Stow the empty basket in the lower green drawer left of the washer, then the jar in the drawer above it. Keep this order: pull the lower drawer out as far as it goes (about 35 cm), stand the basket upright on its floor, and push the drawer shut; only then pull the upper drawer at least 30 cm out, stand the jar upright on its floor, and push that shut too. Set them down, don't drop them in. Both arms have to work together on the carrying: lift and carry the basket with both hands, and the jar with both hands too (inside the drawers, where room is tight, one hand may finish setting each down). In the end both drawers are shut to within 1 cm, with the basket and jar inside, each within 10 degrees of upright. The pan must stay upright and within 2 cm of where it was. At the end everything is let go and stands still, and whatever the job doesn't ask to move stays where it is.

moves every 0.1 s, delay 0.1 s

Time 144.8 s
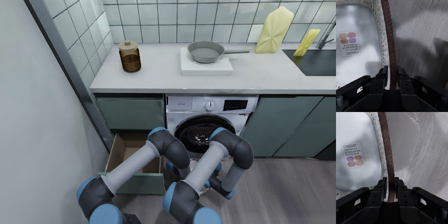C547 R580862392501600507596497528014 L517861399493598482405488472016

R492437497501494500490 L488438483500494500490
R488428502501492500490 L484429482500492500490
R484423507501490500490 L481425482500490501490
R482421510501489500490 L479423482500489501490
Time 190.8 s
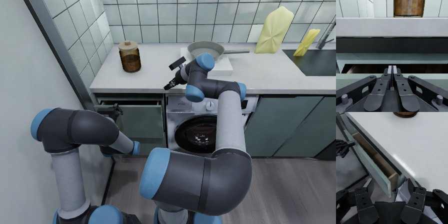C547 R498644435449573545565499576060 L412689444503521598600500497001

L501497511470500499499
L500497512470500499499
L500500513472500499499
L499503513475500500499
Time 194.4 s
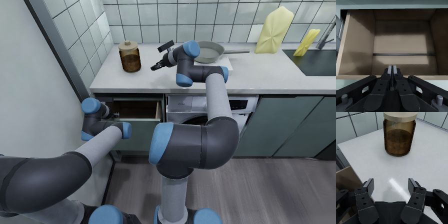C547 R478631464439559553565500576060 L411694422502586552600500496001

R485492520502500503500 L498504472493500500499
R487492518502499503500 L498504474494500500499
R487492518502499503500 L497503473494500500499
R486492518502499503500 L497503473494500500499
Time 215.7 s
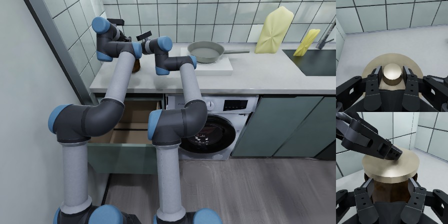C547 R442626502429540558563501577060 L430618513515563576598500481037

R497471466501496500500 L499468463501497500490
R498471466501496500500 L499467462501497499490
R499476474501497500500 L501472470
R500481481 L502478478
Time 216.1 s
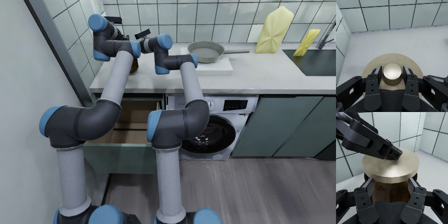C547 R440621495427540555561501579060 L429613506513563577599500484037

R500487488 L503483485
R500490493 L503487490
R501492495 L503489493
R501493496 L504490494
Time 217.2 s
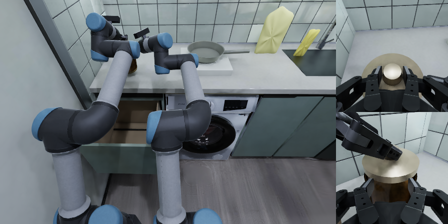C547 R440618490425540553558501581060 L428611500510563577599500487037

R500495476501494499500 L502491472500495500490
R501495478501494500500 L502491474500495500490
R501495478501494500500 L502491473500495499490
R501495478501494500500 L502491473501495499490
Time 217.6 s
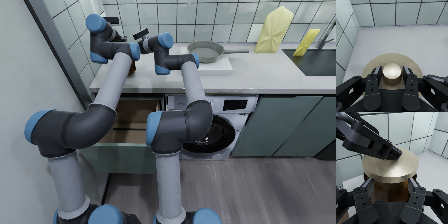C547 R439618485423541549554501584060 L427611494506564577600500492037

R500495477501494499500 L502491472501495499490
R500495477501494499500 L502491472501495499490
R500495476501494499500 L502491471500495500490
R500495476500494499500 L502491471500495500490
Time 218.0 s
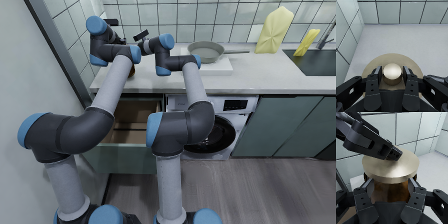C547 R439619480421541545550500587060 L426611489502564577600500498037

R500496478500494499500 L503491474500496500490
R500496478500494499500 L502491474500496499490
R500496478501494499500 L502492473500496499490
R500496478501494500500 L502492472500495499490
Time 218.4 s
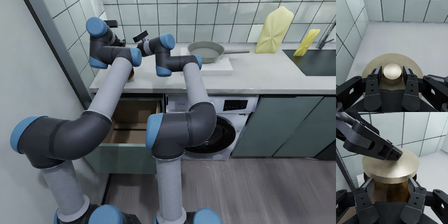C547 R438619475419543541545501589060 L425611483498565576600500502037

R500496477501494500500 L502492472500495499490
R499496476501494500500 L502492471500495499490
R499497476500494499500 L502492471500495499490
R500497478500494499500 L502492474500495500490
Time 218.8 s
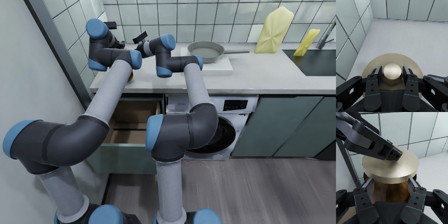C547 R438619470417543537541500591060 L424611478494565576600500507037

R500497479500494499500 L502492474500495500490
R499497479501494499500 L502492473500495500490
R499497478501494499500 L502492472500495499490
R499497477501494499500 L502493472500495499490
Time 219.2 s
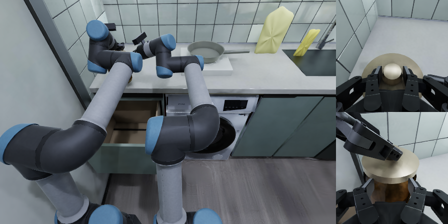C547 R437619465416544532536501593060 L423611472490566575599501513037

R499497476500494499500 L502493471500495499490
R499498476500493499500 L502493471500495499490
R499498478500494500500 L502493474500496499490
R498498479500494500500 L502493474500496499490
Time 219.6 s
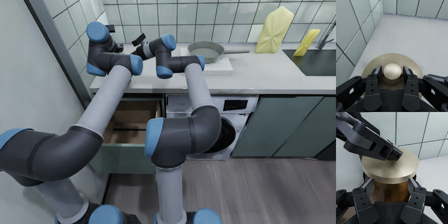C547 R436619460415545528531500595060 L422612466486566574598500518037

R498498479501494500500 L502493474500496499490
R498497478501494500500 L502493473500495499490
R498497477501494499500 L501493472500495499490
R498498476501493499500 L501493471500495499490
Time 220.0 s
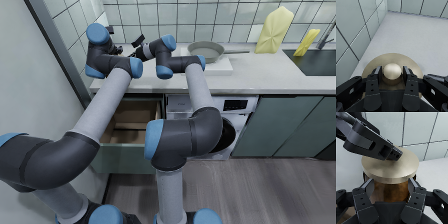C547 R436619456414545524527500596060 L421612461483567572598500522037

R498498476500493499500 L501494471500495499490
R497498478500494499500 L501494473500495499490
R497498478500494500500 L501494474500495499490
R497498478500494500500 L501494473500495499490
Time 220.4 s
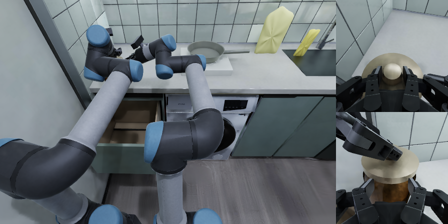C547 R435619451413546519522500598060 L420612455480567571596500527037

R497498477501494500500 L501494473500495499490
R497498477501494499500 L501494472500495499490
R496498476501493499500 L500494472500495499490
R496498476501493499500 L500494471500495499490
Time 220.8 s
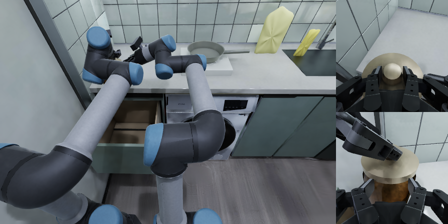C547 R435619446413547515517500599060 L420612450476568570595500532037

R496498478500494500500 L500494474500495499490
R496498478500494500500 L500494474500495499490
R496498478500494500500 L500495474500495499490
R496498477501493500500 L500495473500495499490
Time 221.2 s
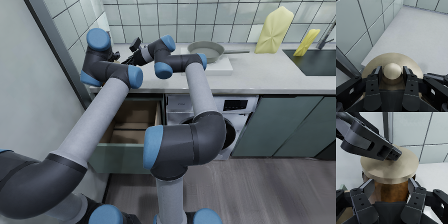C547 R434620441413548510512500599060 L419612444473568568593500537037

R496498476501493499500 L499495473500495499490
R496498475501493499500 L499495472500495499490
R495498475501493499500 L499495472500494499490
R496498477500494500500 L499495475500495499490
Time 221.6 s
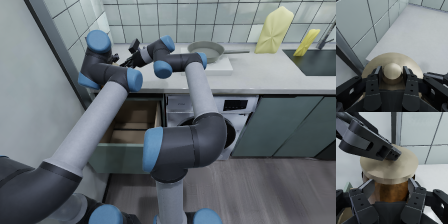C547 R433620436413548506507500600060 L418612438470569566591500541037

R495498477500494500500 L499495475500495499490
R495498477500494500500 L499495475500495499490
R495498476501494500500 L499495474500495499490
R495498475501493500500 L499495473500494499490
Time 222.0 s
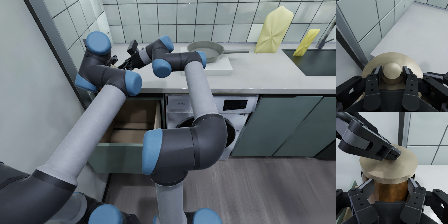C547 R432620432413549502502501600060 L417613433467569564589500545037

R495498475501493499500 L498495472500494499490
R495498475501493499500 L498495472500494499490
R495498477501494499500 L498495475501495499490
R495499478501494499500 L498497476501495499490
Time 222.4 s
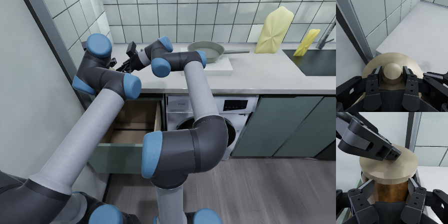C547 R431620427413550497497500600060 L416613427464570561586501550037

R495501478501493499500 L498499476501495499490
R495503478501493499500 L498501476500494499490
R495505477501493499500 L498502475500494499490
R495505477501493499500 L498503475500493499490
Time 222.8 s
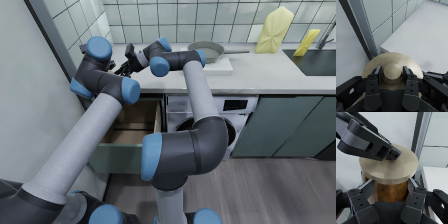C547 R430621422414551493492500600060 L415614422461570559584501554037

R495504479501493499500 L499502477500494499490
R495508481501493499500 L499506479500494498490
R495511483501493499500 L499509481500495498490
R496513484501494498500 L499512483499495498490
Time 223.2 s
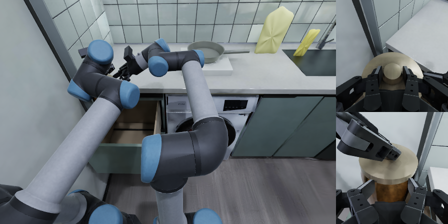C547 R429623418415552488486500599060 L414616416458571557581501559037

R495516485501494498500 L499514483499495498490
R495517485501494498500 L499515484499494498490
R495516487501494498500 L499514485499495498490
R496518488501494498500 L499515487499495498490
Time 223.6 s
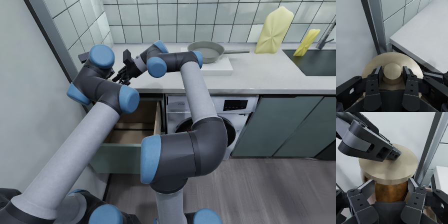C547 R429627415417554484482500598060 L414620413456572554578500563037

R496519490501494498500 L499517489499496498490
R496521491500495498500 L499518490499496498490
R496522492500495498500 L499519491499496498490
R496523493500495498500 L499520492499496498490
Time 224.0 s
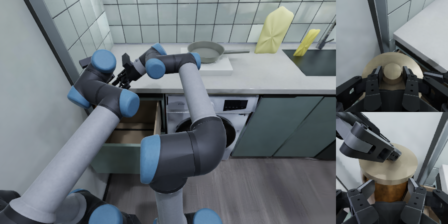C547 R428632413419555481477500597060 L413625410455573551575501566037

R496524493501495498500 L499520492499496498490
R496522494501495498500 L499518493499496498490
R496522494501495498500 L500518493499496498490
R497523494501496498500 L500518494499496498490
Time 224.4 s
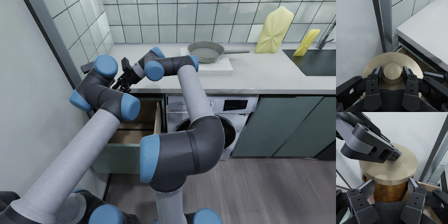C547 R428637412421557478474500596060 L413630409454575548573501569037

R497524495501496498500 L500519494500496498490
R497524495501496498500 L500520494500496498490
R497525495501496498500 L500520494500497498490
R497525495501496498500 L500520495500497498490
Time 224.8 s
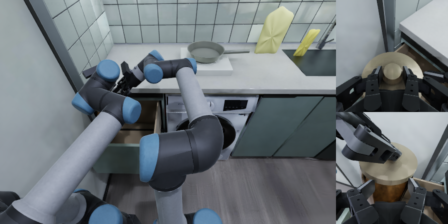C547 R427643411423559476471500596060 L412636408453576545570501571037

R497522496501496499500 L500517495500497498490
R497522496501497499500 L500517496500497498490
R497522497501497499500 L500517497500497497490
R497523497501497498500 L500518497500497497490
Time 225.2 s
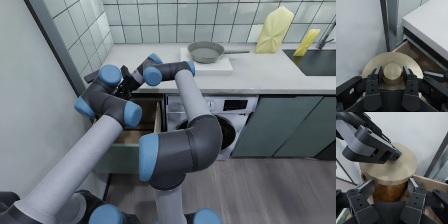C547 R427648411424560474468500595060 L412642407453577543568501573037

R497524498501497498500 L500519498500497497490
R497525498501497498500 L500520498500498498490
R497526498501497498500 L499521498500498498490
R497521498500497499500 L499517499
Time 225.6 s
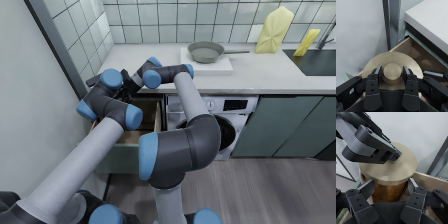C547 R427653411426562473466500594060 L412647406453578542567501574036

R498521498 L499517499500498498490
R498522498500498499500 L500517499500498498490
R498523499501498499500 L500518500499498498490
R498524499501498498500 L500520500499498498490
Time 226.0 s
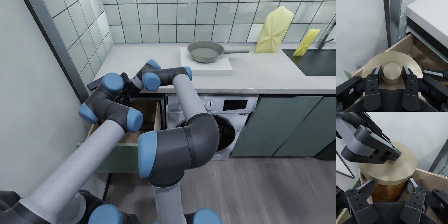C547 R427659411427563472464500593060 L412652406453579540566501575036

R498525499501497498500 L500520500499498498490
R498525499501497498500 L499521500500498498490
R498521499 L499516500500498498490
R498521499 L499516500500498498490
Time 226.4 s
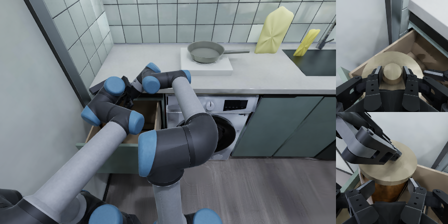C547 R426664411429564471462500593060 L412658406453580539565501576036

R498521499501498499500 L499517500500498498490
R498523499 L500518500500498498490
R498524499501498499500 L500520500500498498490
R498525499501498498500 L500520500500498498490
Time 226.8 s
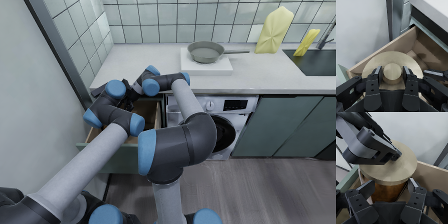C547 R426669411430565471461500592060 L412663406454580537564501577036

R498525499501498498500 L499521500500498498490
R498521499 L499516500500498498490
R498521499 L499516500500498498490
R498521499501498499500 L500517501500498498490
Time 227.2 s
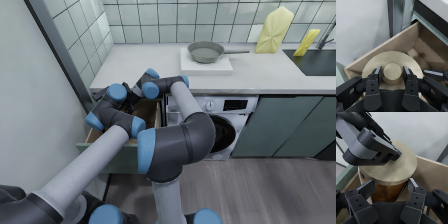C547 R426675411432567470460500592060 L412668406454581536563501578036

R498523499 L500518501500498498490
R498524499501497499500 L500520501500498498490
R498525499501497498500 L499520501500498498490
R498525499501497498500 L499521500500498498490
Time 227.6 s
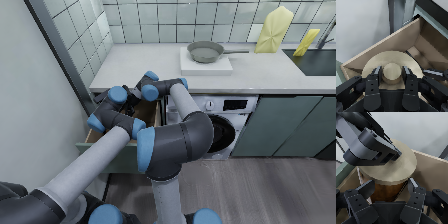C547 R426680412433568470459500591060 L412674406454582535561501579036

R499521499 L499516500500498498490
R499521499 L499516500500498498490
R499521499501498499500 L500516501500498498490
R498523499 L500518501500498498490
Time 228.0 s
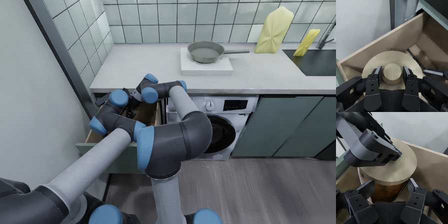C547 R426685412435569469457500590060 L412679405455583533560501580036

R498524499501498499500 L500519501500498498490
R498525499501498498500 L499520501500497498490
R498526499501498498500 L499521501500497498490
R499521499 L499516501500498498490
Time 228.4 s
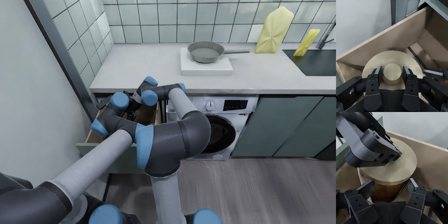C547 R426690412436570468456500590060 L412684406455583532559501581036

R499521499501498499500 L499516501
R499521498 L499517501500498498490
R499523498501498499500 L499518501500498498490
R498524499501498499500 L499520501500498498490
